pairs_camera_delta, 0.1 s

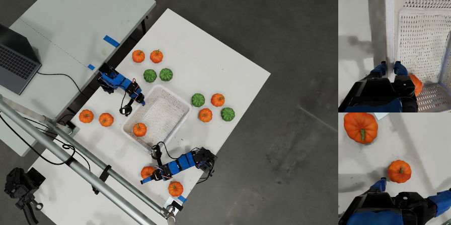R -56 295 1101, -24 32 92, -88 32 -34, 92. L -142 -50 1234, 17 37 91, 78 51 -36, 14. Camera 1282, 0 -25 -97

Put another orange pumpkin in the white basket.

R: position x=+54 y=+32 z=+6 rotation rx=+3.7 ry=+2.7 rz=-14.0 grip=+4 | L: position x=+0 y=+0 z=+0 rotation rx=+0.0 ry=+0.0 rz=+0.0 grip=-14
